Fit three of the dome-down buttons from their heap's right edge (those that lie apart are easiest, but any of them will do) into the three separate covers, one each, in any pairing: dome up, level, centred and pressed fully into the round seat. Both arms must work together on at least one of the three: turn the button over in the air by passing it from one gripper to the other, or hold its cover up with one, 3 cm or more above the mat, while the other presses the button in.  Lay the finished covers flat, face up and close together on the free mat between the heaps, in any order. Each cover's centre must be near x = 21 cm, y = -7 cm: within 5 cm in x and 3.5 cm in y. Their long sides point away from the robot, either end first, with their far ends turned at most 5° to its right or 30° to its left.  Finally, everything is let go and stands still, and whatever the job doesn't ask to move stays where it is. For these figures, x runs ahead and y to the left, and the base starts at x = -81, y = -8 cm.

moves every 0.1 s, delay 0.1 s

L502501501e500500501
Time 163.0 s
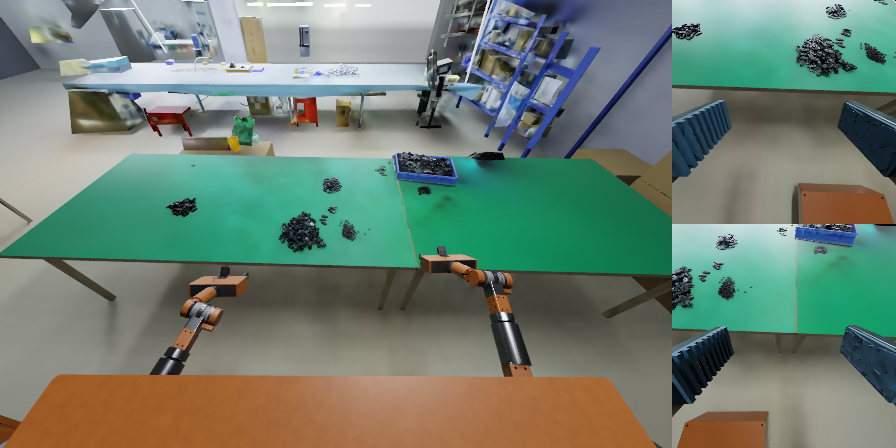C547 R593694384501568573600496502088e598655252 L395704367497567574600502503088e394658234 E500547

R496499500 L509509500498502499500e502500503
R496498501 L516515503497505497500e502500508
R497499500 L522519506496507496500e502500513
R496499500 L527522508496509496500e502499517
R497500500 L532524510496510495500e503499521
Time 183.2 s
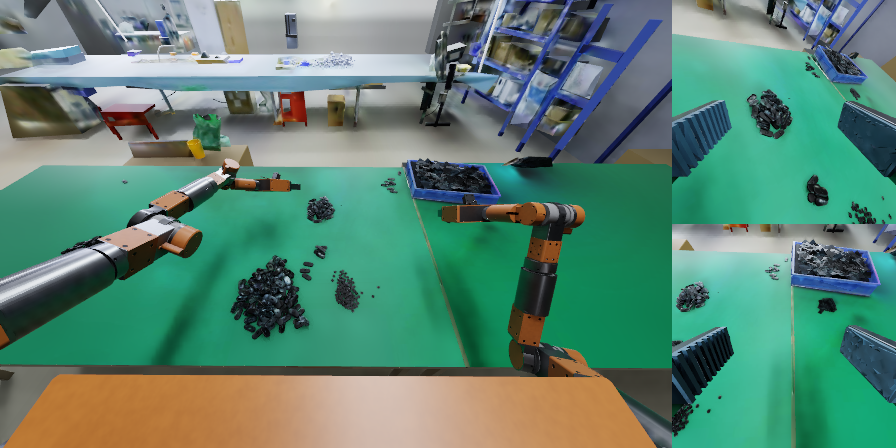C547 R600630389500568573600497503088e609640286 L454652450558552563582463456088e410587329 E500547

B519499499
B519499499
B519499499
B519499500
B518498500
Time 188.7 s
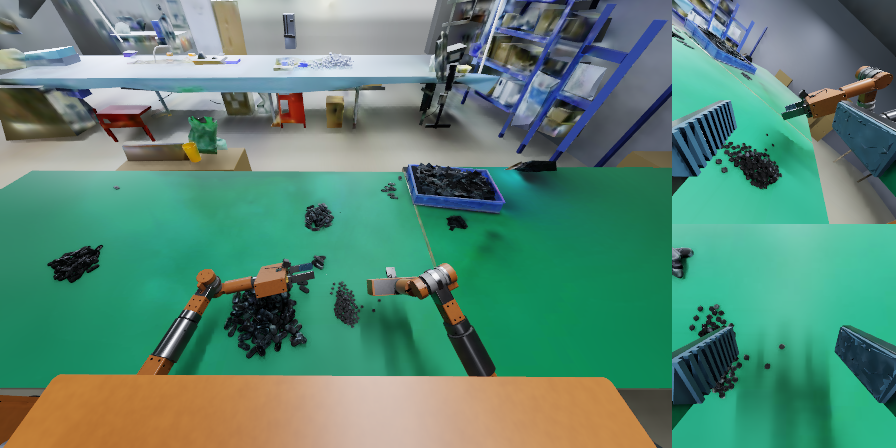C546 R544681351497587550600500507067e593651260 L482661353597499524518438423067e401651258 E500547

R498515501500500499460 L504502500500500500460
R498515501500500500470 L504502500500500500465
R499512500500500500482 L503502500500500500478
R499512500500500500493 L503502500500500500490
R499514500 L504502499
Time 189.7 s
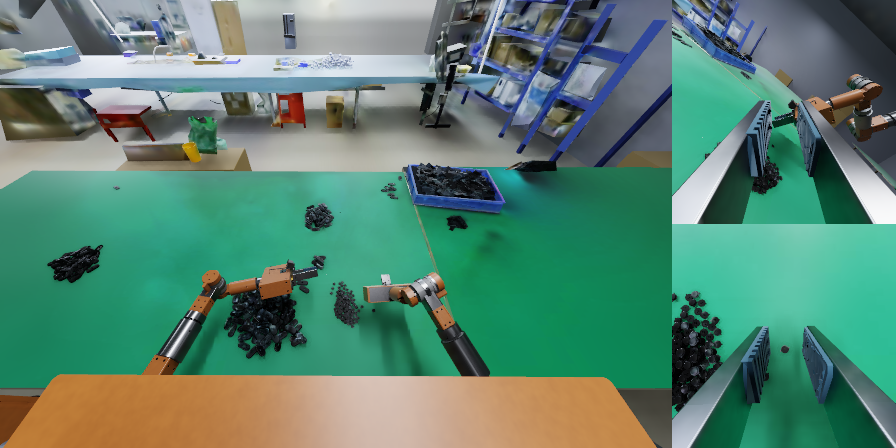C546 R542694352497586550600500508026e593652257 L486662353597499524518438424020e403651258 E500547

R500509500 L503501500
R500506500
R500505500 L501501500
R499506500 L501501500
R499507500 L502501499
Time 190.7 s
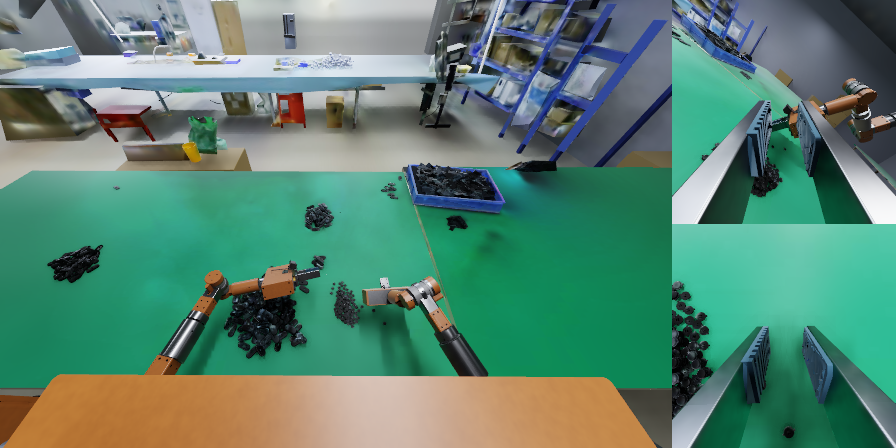C546 R542699352497587550600500508026e593652256 L487663353597499524518438424020e404651258 E500547

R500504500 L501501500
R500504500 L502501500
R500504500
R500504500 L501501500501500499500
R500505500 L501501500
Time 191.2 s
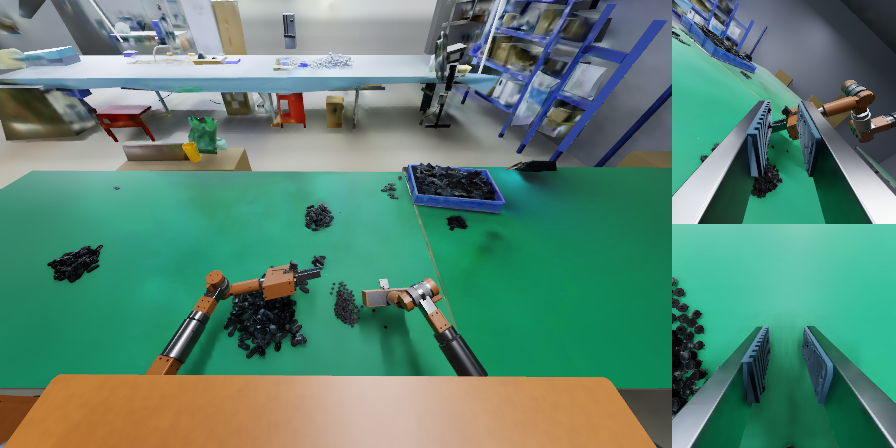C546 R542701352497587550600500508026e593652255 L488664352597498524518439423020e405651258 E500547

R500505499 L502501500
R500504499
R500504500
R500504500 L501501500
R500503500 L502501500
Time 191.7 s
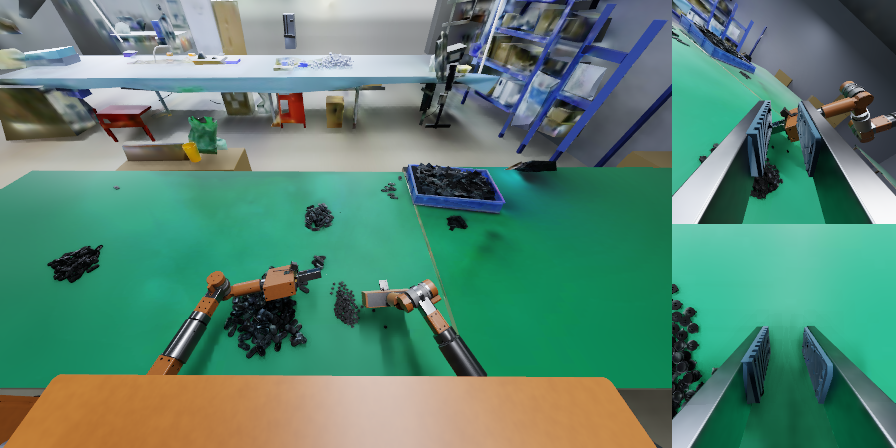C546 R542703352497587550600500508026e593652255 L488664352597498524518439423020e405651258 E500547

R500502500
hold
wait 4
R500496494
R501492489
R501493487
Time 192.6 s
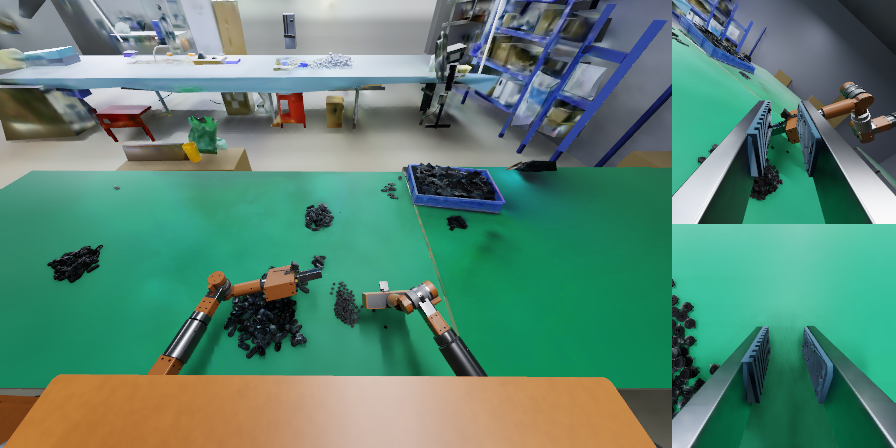C546 R542702350497587550600499507026e594653253 L488664352597498524518439423020e405651258 E500547

R501495487
R502496486
R501497487
R501498487
R501498487
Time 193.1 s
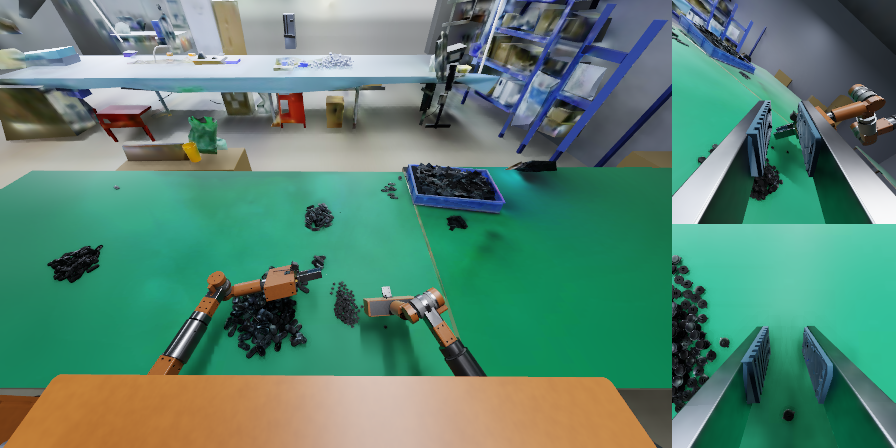C546 R543699343497587550600499507026e595653248 L488664352597498524518439423020e405651258 E500547

R502498486
R501499487
R501500487
R501500487
R502501488
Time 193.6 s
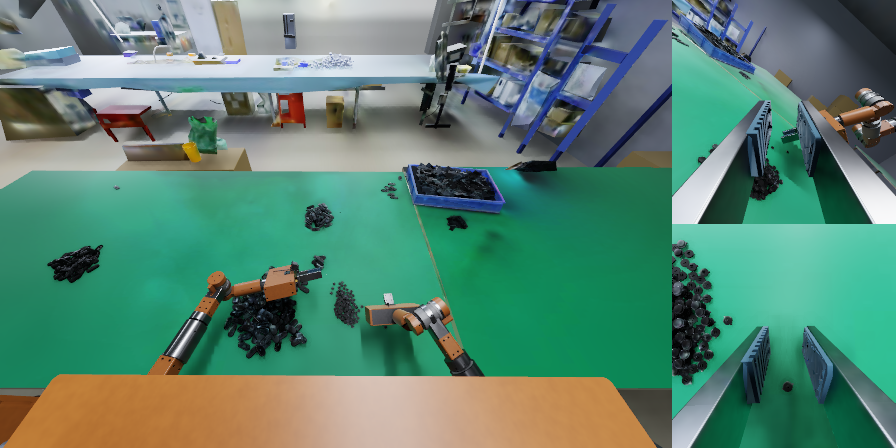C546 R544698336497587550600499507026e597654243 L488664352597498524518439423020e405651258 E500547

R501501490
R501501493
R501502494
R501502493
R501502493
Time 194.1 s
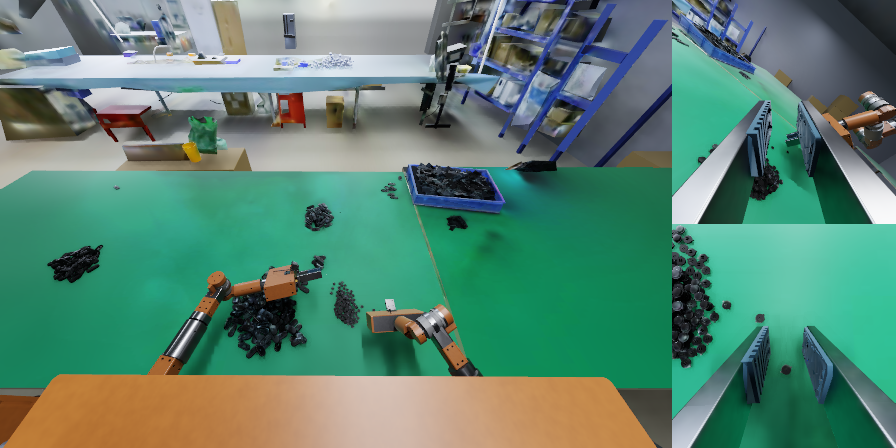C546 R544699332497587550600499507026e598654239 L488664352597498524518439423020e405651258 E500547

R501502494
R500502496
R500503496
R501503496
R500503496
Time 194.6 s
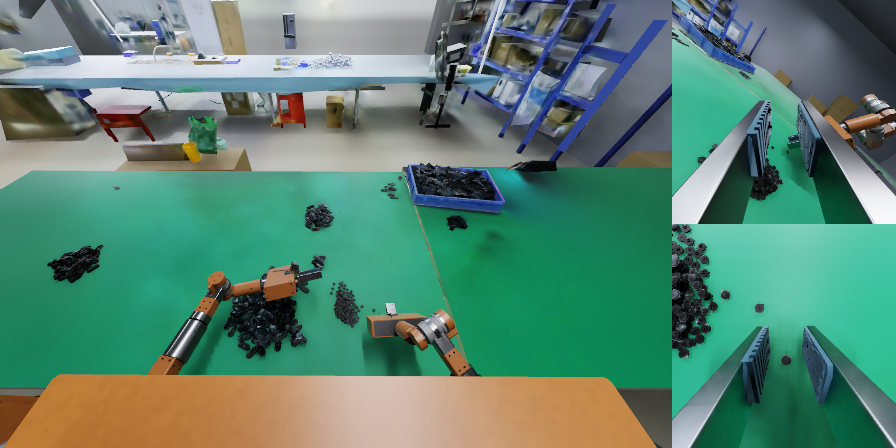C546 R545700330497587550600499507026e598654237 L488664352597498524518439423020e405651258 E500547

R500503496
R500502498
R500503498
R501504498
R501504497
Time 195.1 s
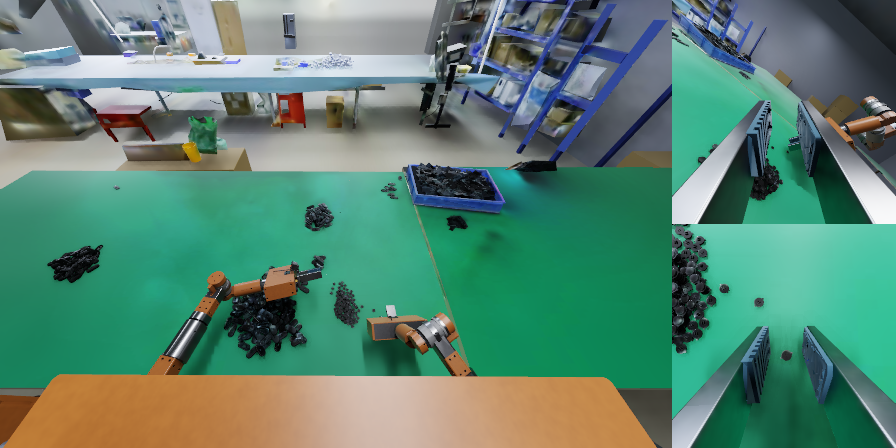C546 R544701328497587550600499507026e599654235 L488664352597498524518439423020e405651258 E500547

R500504498
R500505499
R500504499
R500503499
R501504499
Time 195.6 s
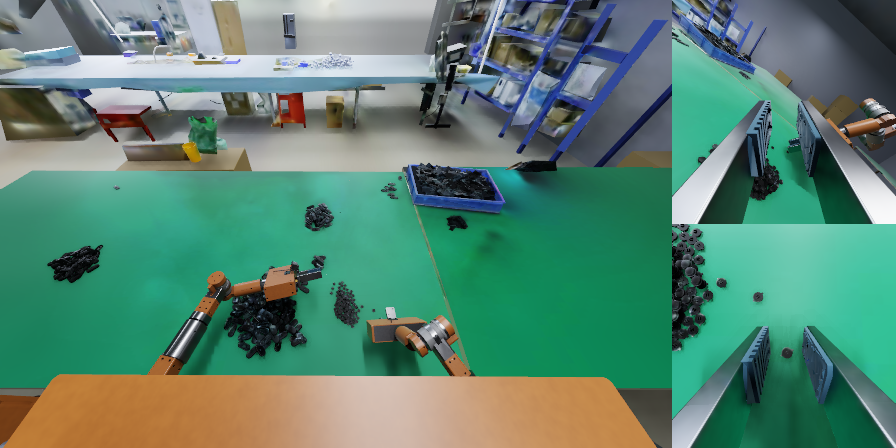C546 R544702328497587550600500507026e599654234 L488664352597498524518439423020e405651258 E500547

R501504500
R500502500
hold
hold
hold
R500502500500500500491
